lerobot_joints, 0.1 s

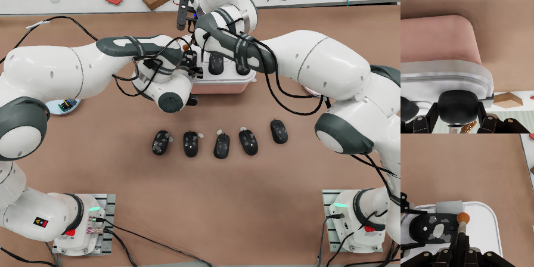R joints 53 45 -15 -63 18 128 -49, 615 67 260, 22 30 -93, 97 -13 19, 14. L joints -21 22 -22 -119 101 147 59, 548 98 178, 76 -10 -64, 12 99 0, 58. Camera -37 31 1053, 32 2 -95, -1 -100 -3
{"right_j1.pos": 52.7, "right_j2.pos": 45.3, "right_j3.pos": -15.0, "right_j4.pos": -62.9, "right_j5.pos": 18.0, "right_j6.pos": 128.2, "right_j7.pos": -49.3, "right_grip.pos": 15, "left_j1.pos": -20.5, "left_j2.pos": 21.6, "left_j3.pos": -22.2, "left_j4.pos": -119.3, "left_j5.pos": 101.3, "left_j6.pos": 147.4, "left_j7.pos": 58.6, "left_grip.pos": 66}

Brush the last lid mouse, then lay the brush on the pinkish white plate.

{"right_j1.pos": 52.2, "right_j2.pos": 47.5, "right_j3.pos": -16.5, "right_j4.pos": -60.0, "right_j5.pos": 16.3, "right_j6.pos": 128.2, "right_j7.pos": -50.3, "right_grip.pos": 0, "left_j1.pos": -20.5, "left_j2.pos": 21.6, "left_j3.pos": -22.2, "left_j4.pos": -119.3, "left_j5.pos": 101.3, "left_j6.pos": 147.4, "left_j7.pos": 58.6, "left_grip.pos": 21}
